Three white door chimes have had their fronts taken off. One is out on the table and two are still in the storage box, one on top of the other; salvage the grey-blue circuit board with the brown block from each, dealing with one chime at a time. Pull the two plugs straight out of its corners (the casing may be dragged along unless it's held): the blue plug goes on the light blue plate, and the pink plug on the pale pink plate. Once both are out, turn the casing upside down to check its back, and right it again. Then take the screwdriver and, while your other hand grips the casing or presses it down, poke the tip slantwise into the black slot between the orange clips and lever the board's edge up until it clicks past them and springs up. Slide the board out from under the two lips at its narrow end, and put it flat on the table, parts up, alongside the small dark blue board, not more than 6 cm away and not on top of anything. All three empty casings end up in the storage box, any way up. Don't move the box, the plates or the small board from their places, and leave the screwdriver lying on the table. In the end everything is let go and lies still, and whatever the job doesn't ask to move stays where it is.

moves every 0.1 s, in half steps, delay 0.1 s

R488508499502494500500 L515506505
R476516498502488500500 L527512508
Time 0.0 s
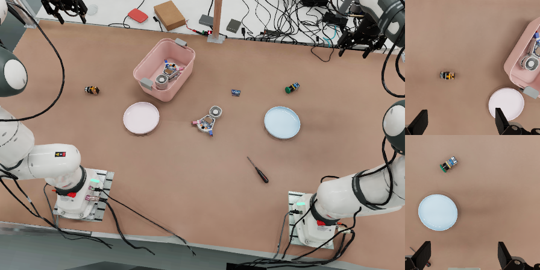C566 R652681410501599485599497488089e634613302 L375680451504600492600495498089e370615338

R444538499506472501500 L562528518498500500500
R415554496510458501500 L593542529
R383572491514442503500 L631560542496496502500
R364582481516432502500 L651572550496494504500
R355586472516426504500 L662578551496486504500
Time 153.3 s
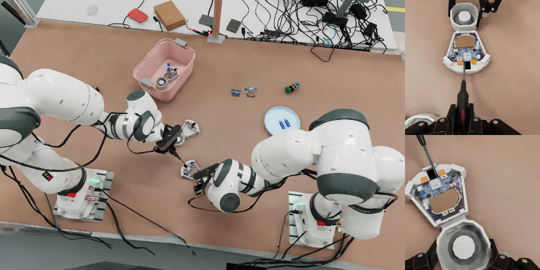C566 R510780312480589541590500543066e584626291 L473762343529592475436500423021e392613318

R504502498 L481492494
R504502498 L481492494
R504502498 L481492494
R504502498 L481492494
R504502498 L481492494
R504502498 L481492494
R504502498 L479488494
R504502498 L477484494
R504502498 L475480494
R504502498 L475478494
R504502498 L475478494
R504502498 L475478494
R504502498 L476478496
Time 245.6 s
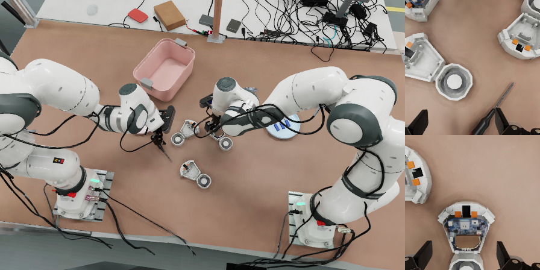C566 R527766374500600500585500552086e605627321 L466763362528596493484497401089e389613324

L564518514502424518500
L566522514502426516500e551524531
L563522512499436512500e551524531
L559522512499446510500e551524529
L545522512499462506500
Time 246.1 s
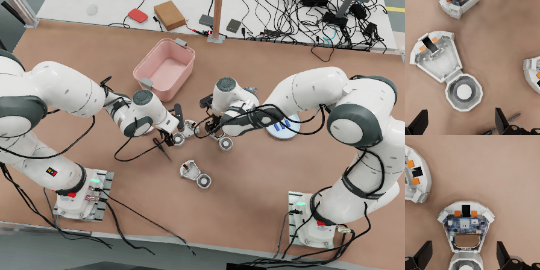C566 R527766374500600500585500552086e605627321 L473763363519598505521501402089e393614324

L529524511496480504500
L515524513494492505500
L507522513494496505500
L505520514496498504500
L507518511
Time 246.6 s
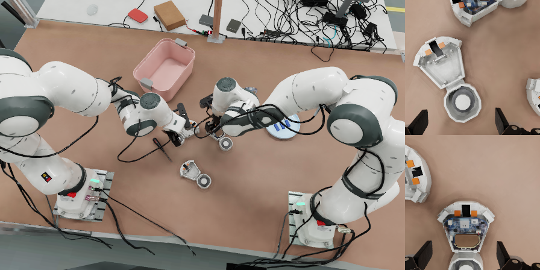C566 R527766374500600500585500552086e605627321 L477763363518598507533501406089e396615325

L509516507
L508514503
L506508499
L504504500
hold
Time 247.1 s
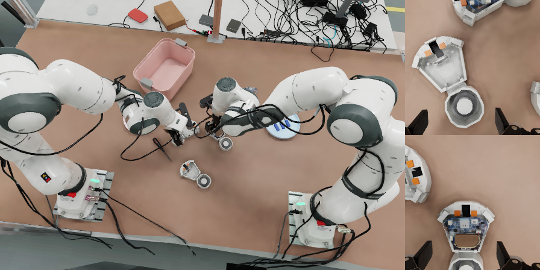C566 R527766374500600500585500552086e605627321 L478766364516599506534500406089e398616328

L498494500
L496494500
L496494498
L496494498
L496494498
L496494498
L496494498
L496494498
L496494500
L496494500
L496494498
L494496499
L494498499
L494500497
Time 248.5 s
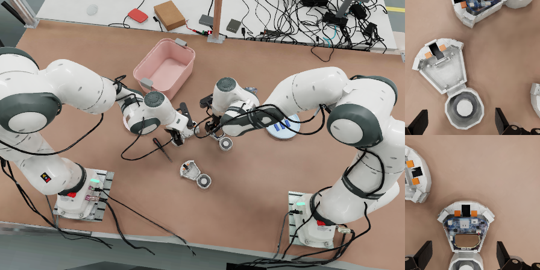C566 R527766374500600500585500552086e605627321 L478766365516598506534500406089e398617328

L496502496
L496502498
hold
hold
hold
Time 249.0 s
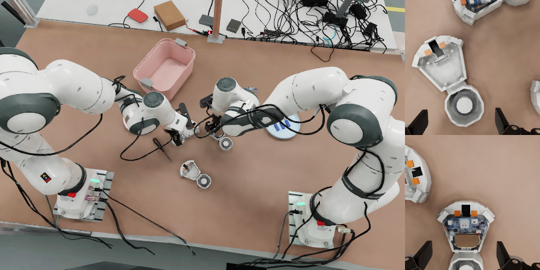C566 R527766374500600500585500552086e605627321 L477766364516599506534500406089e398616327

hold
R500506500
R500512500
R500522500
R498534500
R498544502
R496554504
R495556507
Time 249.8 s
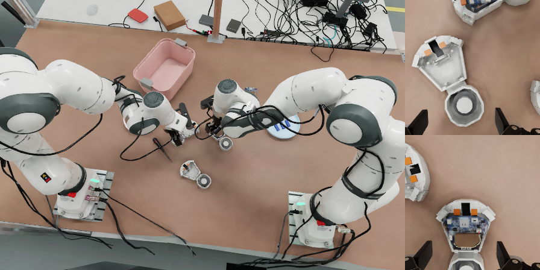C566 R528767373500600500586500552086e604627321 L477766364516599506534500406089e398616327

R493554507
R493546509
R491538509
R491528511
R491522513
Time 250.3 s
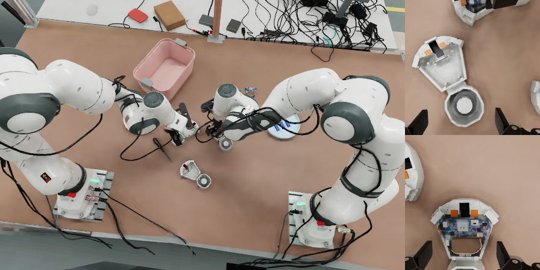C566 R528773372500600499586501551086e603630324 L477766364516599506534501406089e398616327

R491518513
R491518513
R489518511
R489514509
R491510507
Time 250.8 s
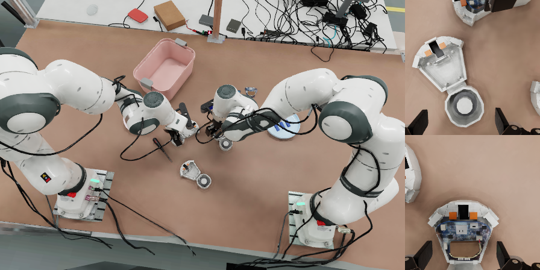C566 R528775373500600500585500552086e602631325 L478766364516599506534501406089e398616327

R495504507
R498498504500500500460
R502494500500500500460
R504494498500500500460
R504494496500500498460
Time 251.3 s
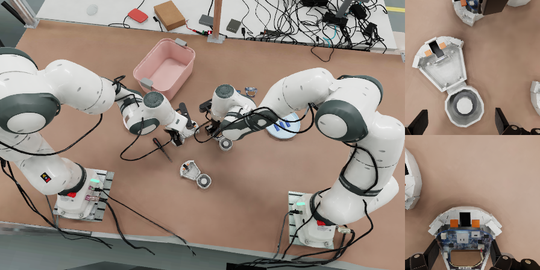C566 R526777374500600500585500552071e601633327 L478766364516599506534501406089e398616327

R506496495500500498460
R506496495500500498460
R506496495
R506496495
R506496495
R504494498
R504494498
R504494498
R502496500
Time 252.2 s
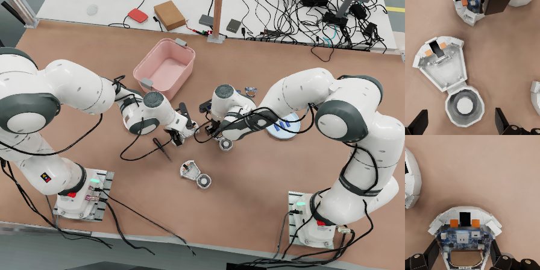C566 R527777374500600500585500552071e601632326 L477766364516599506534501406089e398616327

R500496502
R499496506
R495494509
R493488513
R492484517
R490480517
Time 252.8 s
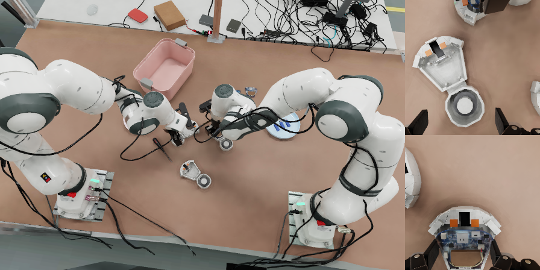C566 R527776374501600500585499552071e601632326 L477766364516599506534501406089e398616327

R489476515
R489478511
R491482507
R490488503
R492494501
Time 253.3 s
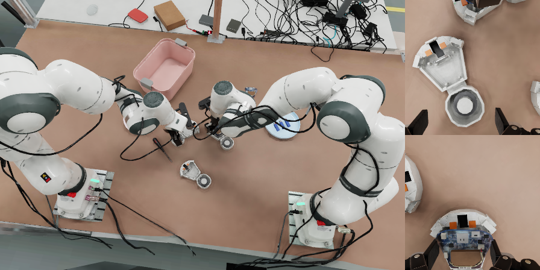C566 R526773377502600501586498552071e601631325 L477766364516599506534501406089e398616327

R492498501
R492500501
R492500501
R492500499
R494500499
R496502500
R498504502
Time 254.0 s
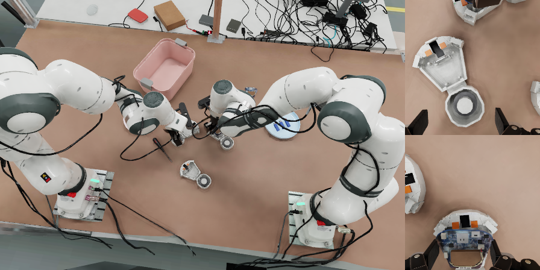C566 R525772376501600501586499552071e602631325 L477766364516599506534501406089e398616327

R498504502
R498504500
R498504500
R498506498
R498506500
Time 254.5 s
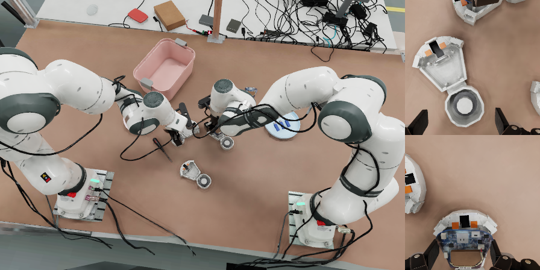C566 R526772377501600500585499552071e602631325 L477766364516599506534501406089e398616327

R498506500
R498504500
R498502500
R496502502
hold
hold
